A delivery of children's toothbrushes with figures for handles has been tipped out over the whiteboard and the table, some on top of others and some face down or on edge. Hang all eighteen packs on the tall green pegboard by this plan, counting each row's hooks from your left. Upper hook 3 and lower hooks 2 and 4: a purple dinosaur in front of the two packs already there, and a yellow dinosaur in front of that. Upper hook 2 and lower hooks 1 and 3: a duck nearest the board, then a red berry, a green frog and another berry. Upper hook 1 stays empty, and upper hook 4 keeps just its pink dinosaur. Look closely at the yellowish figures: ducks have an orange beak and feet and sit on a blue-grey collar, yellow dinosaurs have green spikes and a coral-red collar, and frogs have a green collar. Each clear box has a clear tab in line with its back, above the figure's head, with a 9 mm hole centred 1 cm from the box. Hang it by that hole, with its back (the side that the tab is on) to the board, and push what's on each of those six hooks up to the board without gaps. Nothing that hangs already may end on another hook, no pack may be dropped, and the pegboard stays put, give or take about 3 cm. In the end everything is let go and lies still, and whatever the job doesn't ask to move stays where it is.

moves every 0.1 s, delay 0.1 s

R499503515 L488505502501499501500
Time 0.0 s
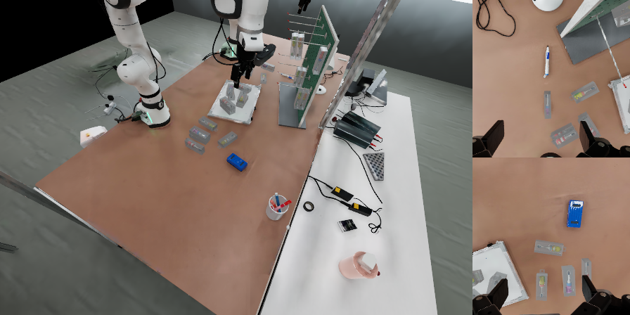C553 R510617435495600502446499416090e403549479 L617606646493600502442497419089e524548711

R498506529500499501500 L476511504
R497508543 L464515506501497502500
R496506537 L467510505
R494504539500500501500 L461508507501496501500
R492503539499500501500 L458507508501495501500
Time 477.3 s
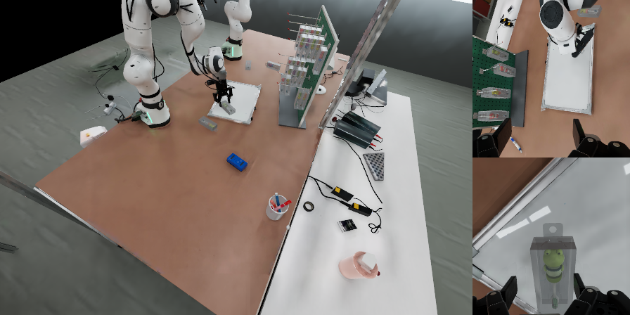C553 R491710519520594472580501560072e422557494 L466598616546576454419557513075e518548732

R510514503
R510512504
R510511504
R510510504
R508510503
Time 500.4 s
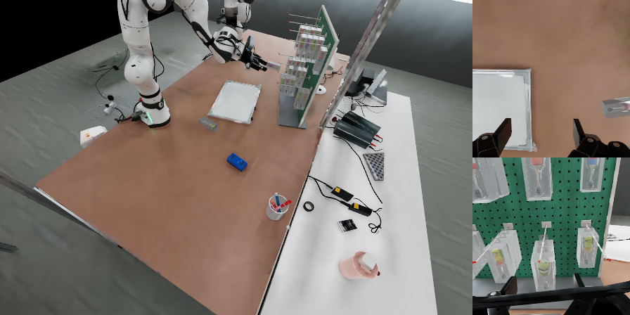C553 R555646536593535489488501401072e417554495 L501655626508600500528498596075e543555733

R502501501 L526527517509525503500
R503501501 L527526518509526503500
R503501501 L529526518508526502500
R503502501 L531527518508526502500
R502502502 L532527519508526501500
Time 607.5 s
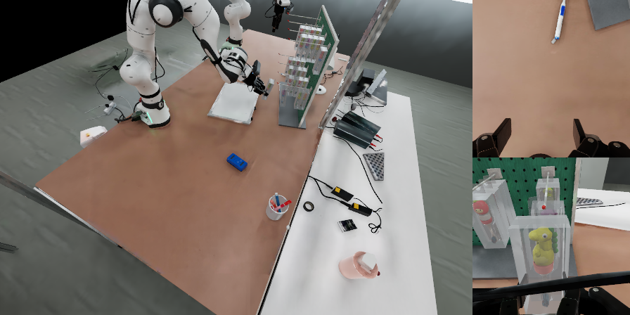C553 R558673509583554488486499401046e430561484 L583643672500600500454500411076e491553747

R498501499
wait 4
R503500499
R505500499
R507500499
R508501499
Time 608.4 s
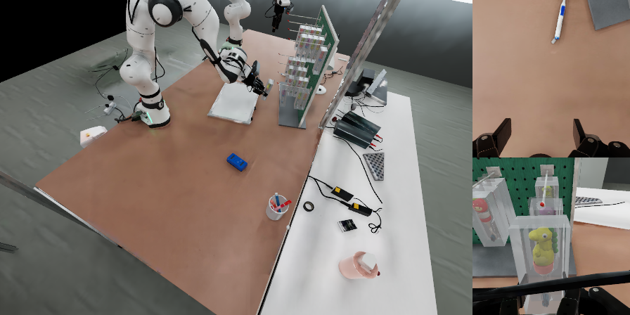C553 R557674508583555487485499401046e430561484 L583643672500600500454500411076e491553747

R508501500
R509502500
R509502501
R510502501
R510502501
R511503501
R511503501
R511503502
R511504502
R512504502
R511505502
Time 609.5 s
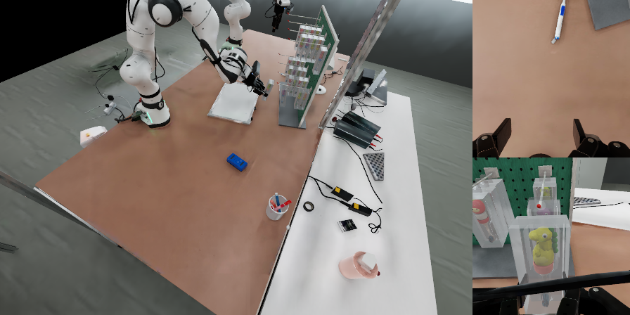C553 R558673507583554487485499401046e430561484 L583643672500600500454500411076e491553747

R509507502
R507507502
R504506501
R502502501
R501499501
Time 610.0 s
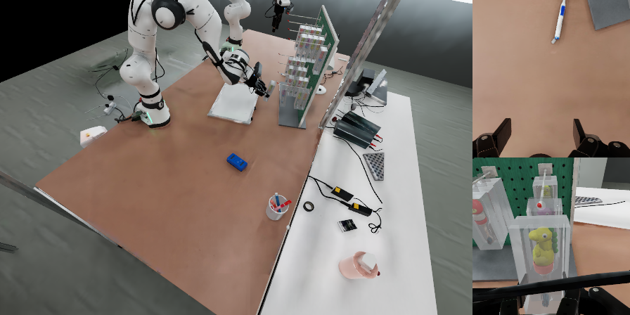C553 R561675508583555487485500401046e432563484 L583643672500600500454500411076e491553747

R500497500
R499497500
R499498500
hold
hold
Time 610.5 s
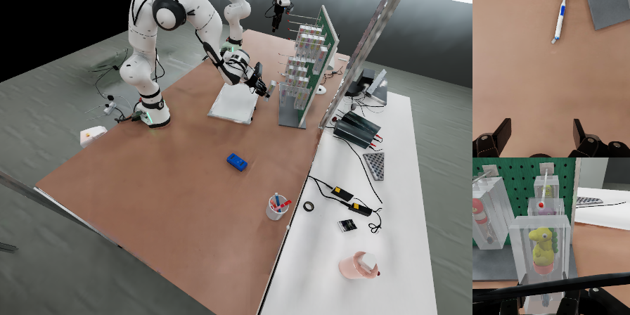C553 R561675508583554487485499401046e433563484 L583643672500600500454500411076e491553747

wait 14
R498501499
R498501499
hold
hold
hold
hold
hold
R501501499
R501502499
R502502499
R502502499
R502503499
R503503499
R503503499
R503503500
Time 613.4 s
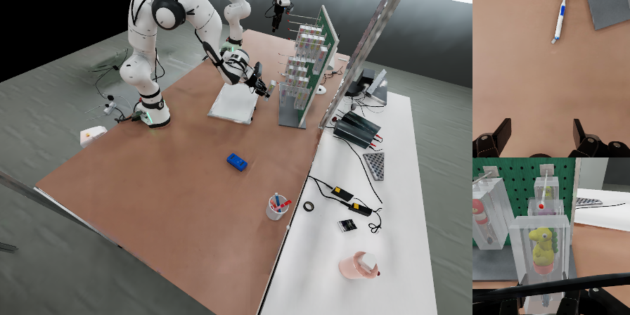C553 R561675508583554487485499401046e433563484 L583643672500600500454500411076e491553747

R503504500
R504504499
R504504499
R504504500
R504504501
R504505501
R505505501
R505504501
R506502501
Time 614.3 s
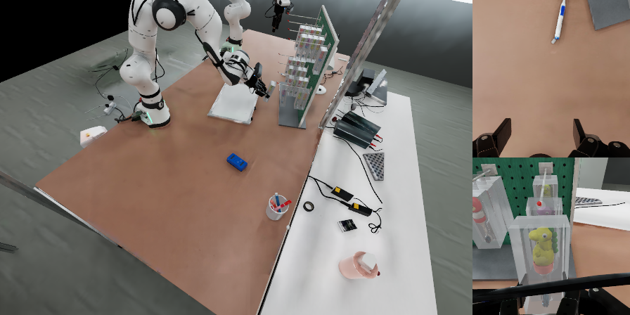C553 R561676507583554487485498401046e433563484 L583643672500600500454500411076e491553747

R505501501
R505500501
R505500501
R505501501
R506502501
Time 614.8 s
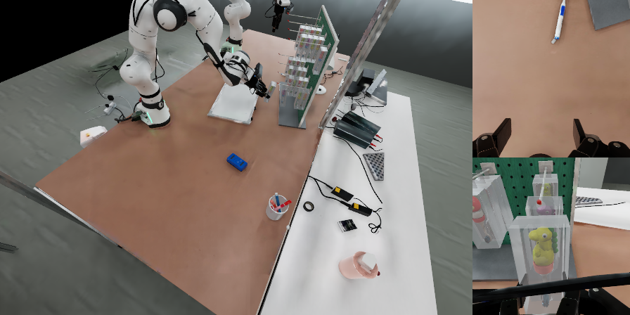C553 R562677507583554487485499401046e434564483 L583643672500600500454500411076e491553747

R505503500
R505504500
R505504500
R505505500
R505504500
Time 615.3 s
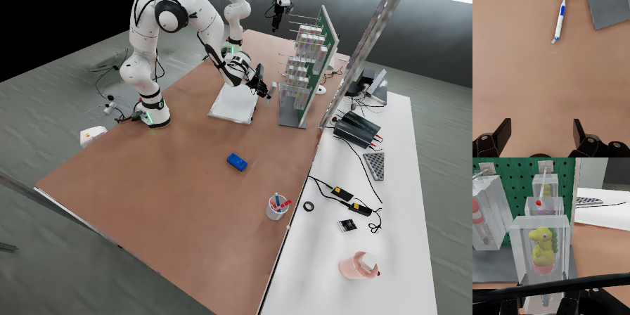C553 R564677507583554487485499401046e435565483 L583643672500600500454500411076e491553747

R506504500
R506503500
R507502500
R507501500
R506501501
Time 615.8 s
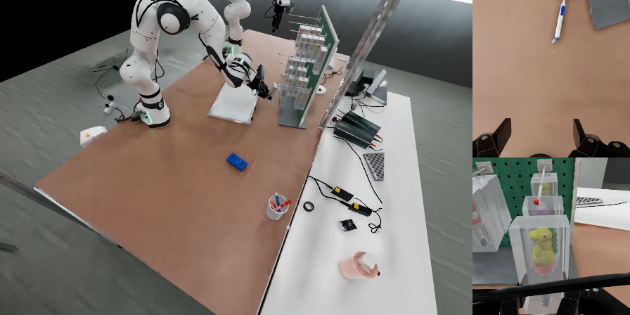C553 R565678507583554487485499401046e437566483 L583643672500600500454500411076e491553747

R504501501
R502501501
hold
hold
hold
R512500500499499498490
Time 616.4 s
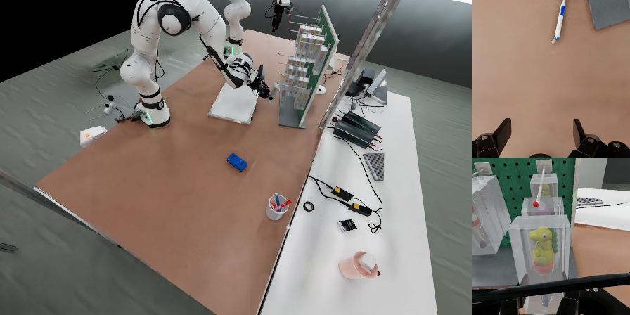C553 R567678506583554487485500401046e438567483 L583643672500600500454500411076e491553747

R523500500498499496490
R536502498498499491490
R544504496497500487490
R547506496498501486490
R545506500500501486490
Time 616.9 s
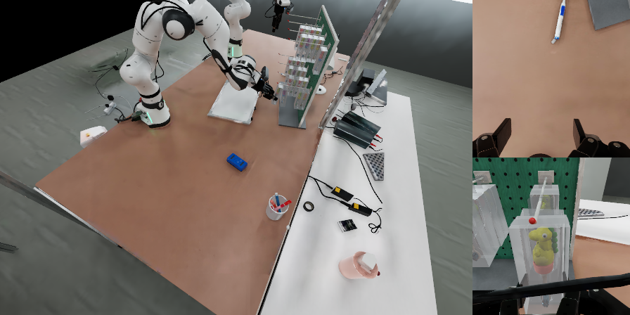C553 R576678504588546486486496401046e442571482 L583643672500600500454500411076e491553747

R534504502501501490490
R530502503502501493490
R525499504503501496490
R522499504503500497490
R516499505
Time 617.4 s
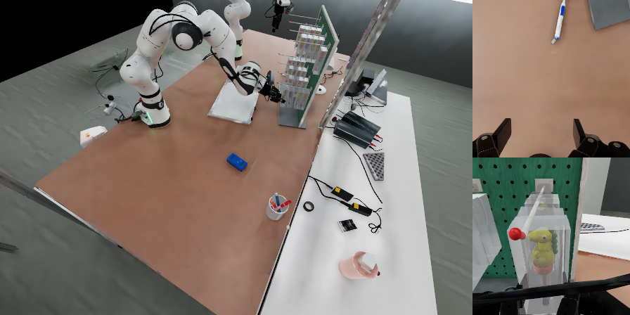C553 R587680502591538484485496401046e449580481 L583643672500600500454500411076e491553747

R514499505
R512499505
R512499505
R510499505
R510500504
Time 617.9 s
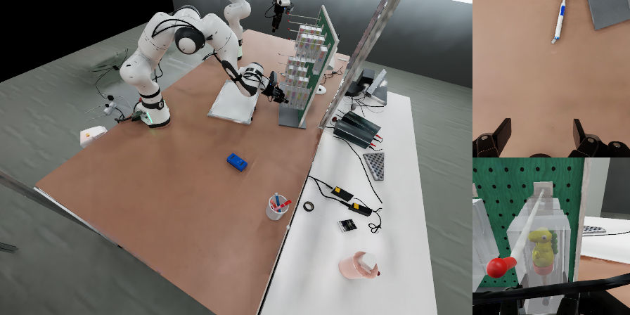C553 R592680502592536484484498401046e451583481 L583643672500600500454500411076e491553747

R510501504
R510501504
R507501504
R505501505
R503500504
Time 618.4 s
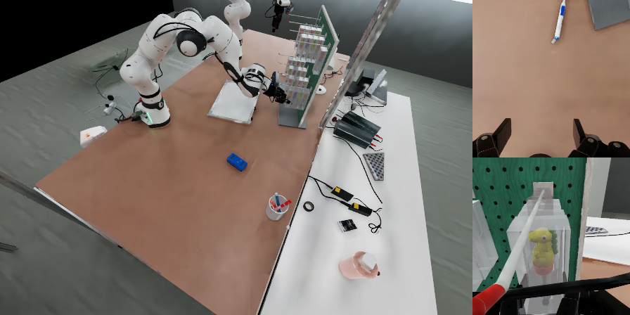C553 R595680502592536485485498401046e452585481 L583643672500600500454500411076e491553747

R503499504
R503499504
R503499504
R503499504
R503499504
R502499503
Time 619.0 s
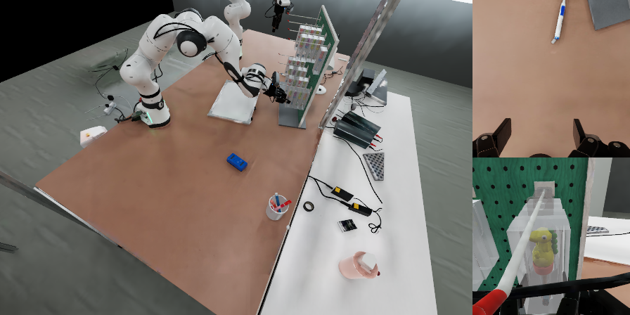C553 R595680502592537486485498401046e453585481 L583643672500600500454500411076e491553747

R502499502
hold
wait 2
R501498499500501501490
R500497499501502502490
R500497498501502503490
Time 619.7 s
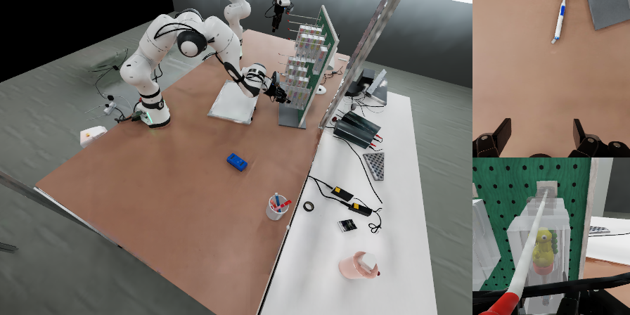C553 R595680503592537486486498401046e453586481 L583643672500600500454500411076e491553747

R500496498501502503490
R500496497501502502490
R500496497
R500496497
R500496497
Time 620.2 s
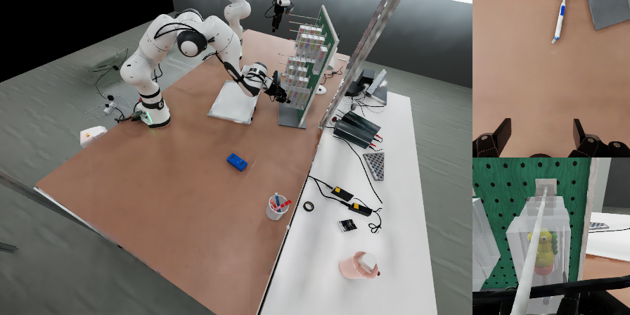C553 R595680503591540485485499401046e453586481 L583643672500600500454500411076e491553747

R500496497
R500496497
R500496497
R500496497
R500496497500501500527
R500496497500501500527
R500496497500501500527
R499497497500501500519
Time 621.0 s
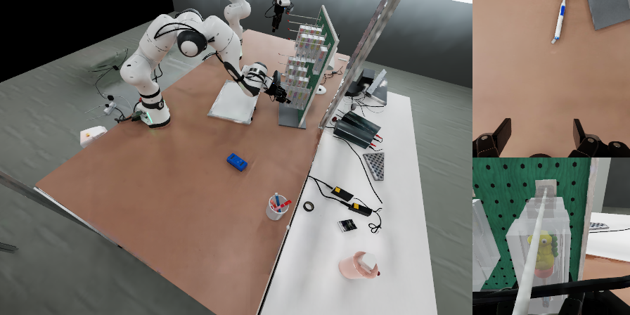C553 R596679503591539485484499401060e453586481 L583643672500600500454500411076e491553747

R496501498500501501506
R495504498
R495503499
R495503500
R495503500
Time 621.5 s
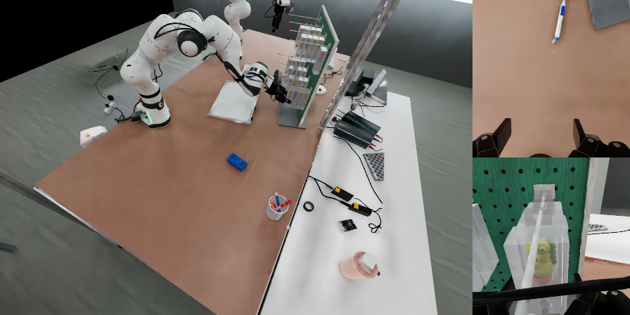C553 R596679502591539484484499401072e453586481 L583643672500600500454500411076e491553747

R496502500
R496501499
R497499499
R483498501
R469497503
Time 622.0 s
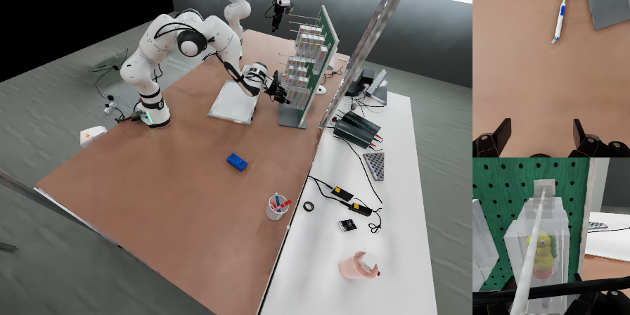C553 R595680503590540485484499401072e453585481 L583643672500600500454500411076e491553747

R466495503
R458491504501501498513
R454487505501500497513
R457487505501500496512
R454486505501500496500
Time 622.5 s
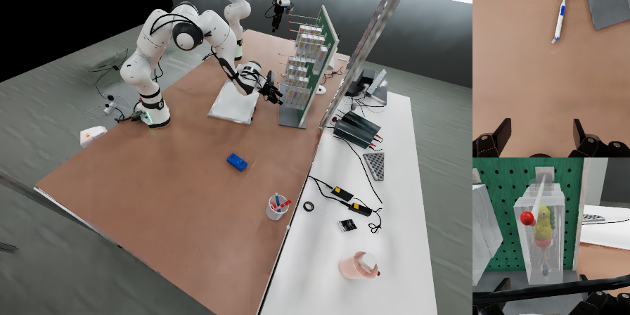C553 R584683504589543484483498401085e448579482 L583643672500600500454500411076e491553747

R455486505501500496500
R458487505501499496500e474473496
R470487504501499495500e479479494
R474487503501499495500
R479488501501499496500
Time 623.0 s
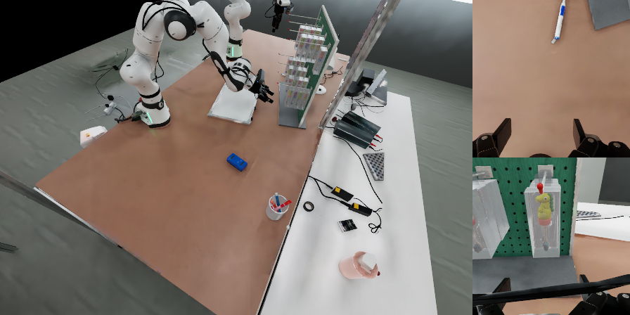C553 R570682506589543483483497402085e441571483 L583643672500600500454500411076e491553747

R481488502501499496500
R483487503502499495500
R486486503502499495500
R488486502502499495500e488490492
R489486502502499495500e489491490
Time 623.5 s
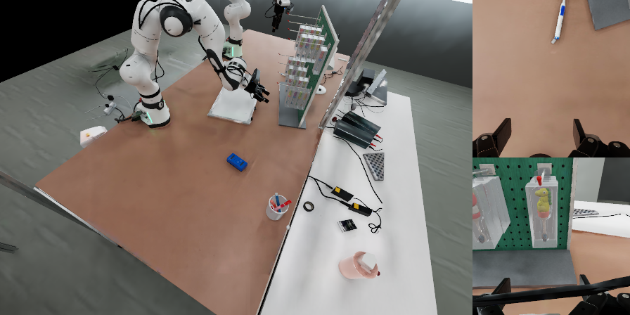C553 R563682507588544483483497402085e438568483 L583643672500600500454500411076e491553747

R490487501502499495500
R490488501501499495500
R493487501501498495500
R496486503501498495500
R499485502501498495500
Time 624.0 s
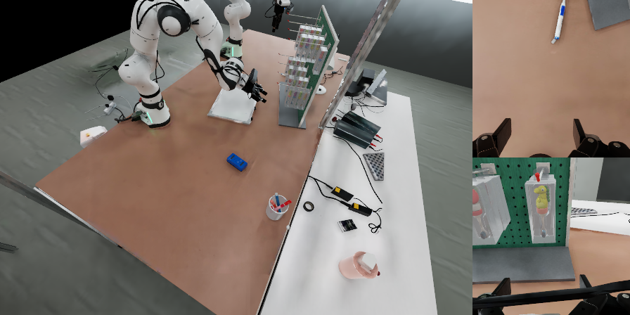C553 R560683507588544483482497402085e437566481 L583643672500600500454500411076e491553747

R500486502501499495500
R501486502501499495500
R501487502501499495500
R500489501502499496500
R500492500501499498500
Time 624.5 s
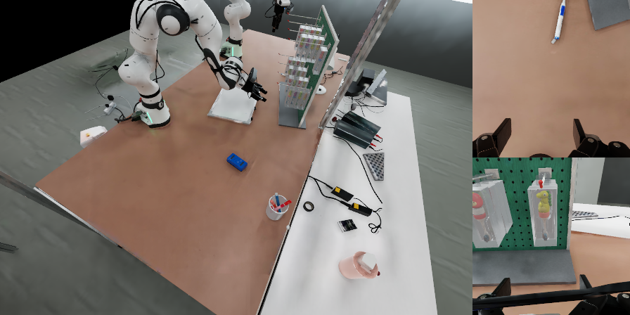C553 R560681508590541484483498401085e436566481 L583643672500600500454500411076e491553747

R499496499
hold
hold
R501501502
R501501501
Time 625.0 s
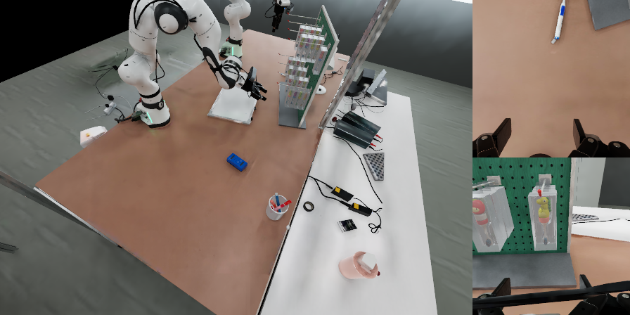C553 R559679507590540484484498401085e434565481 L583643672500600500454500411076e491553747

R501501501
R501501501
R501501501
R501501501
R501501501
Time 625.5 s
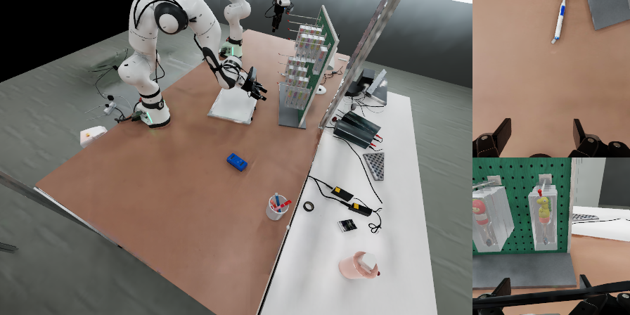C553 R559679507590540484484498401085e434565481 L583643672500600500454500411076e491553747

R501501501
R501501501
R501501501
R501501501
R501501501
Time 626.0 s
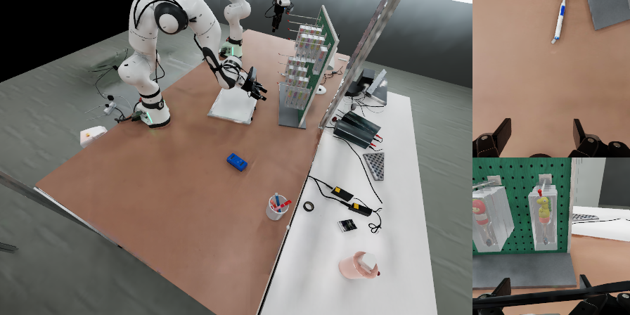C553 R559679507590540484484498401085e434565481 L583643672500600500454500411076e491553747

R501501501
R501501501
R501501501
R501501501
R501501501
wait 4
R502501500
R502501499
R501501499
R501502499
done
